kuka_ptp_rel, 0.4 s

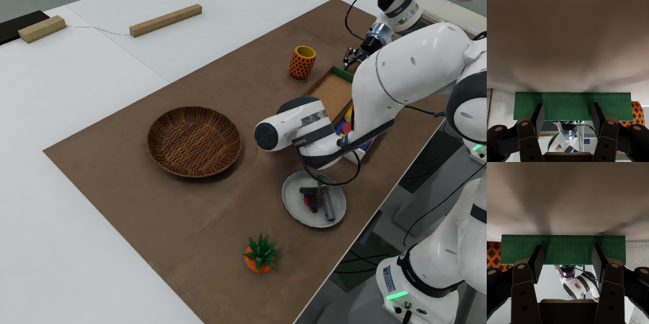R joints 29 31 -32 -117 78 100 37, 543 -161 24, -7 86 -50, -100 -9 -1, 56. L joints 14 20 -17 -131 -73 121 -36, 509 203 26, 7 -87 -50, 100 8 -1, 59. Camera 237 973 761, 33 -52 -79, -74 -66 13

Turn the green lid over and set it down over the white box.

R: PTP_REL {A1 0.58, A2 -0.96, A3 0.00, A4 -0.19, A5 -0.16, A6 0.40, A7 0.92}
R: GRIP(56.9)
L: PTP_REL {A1 -0.24, A2 -0.93, A3 -0.38, A4 -0.08, A5 -0.17, A6 0.02, A7 -0.99}
L: GRIP(58.9)
